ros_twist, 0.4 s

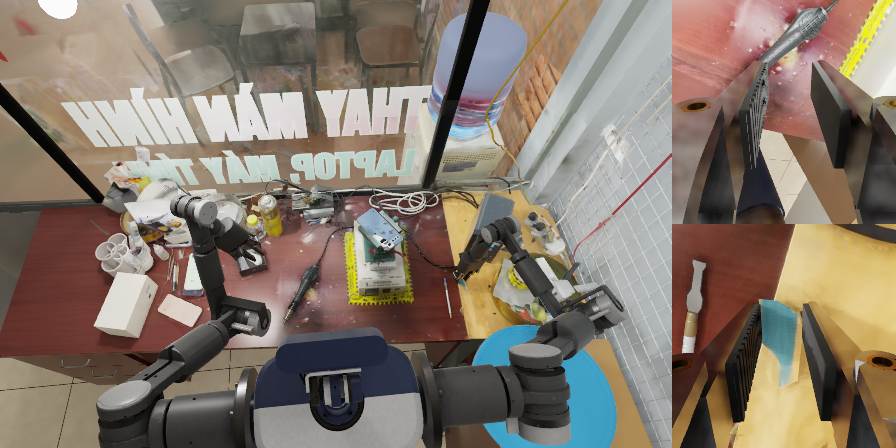R 453 -487 33, 0 0 -100, 23 -97 0, 23. L 485 213 313, 4 -35 -94, 39 -86 34, 24. Camera -91 -10 1426, 51 -2 -86, -9 -100 -3

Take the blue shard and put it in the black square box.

right_twist: {linear: {x: -0.025, y: 0.050, z: 0.160}, angular: {x: 0.22, y: 0.08, z: -0.55}}
right_gripper: {position: 0.019}
left_twist: {linear: {x: -0.005, y: -0.137, z: 0.028}, angular: {x: -0.22, y: -0.08, z: -0.17}}
left_gripper: {position: 0.027}
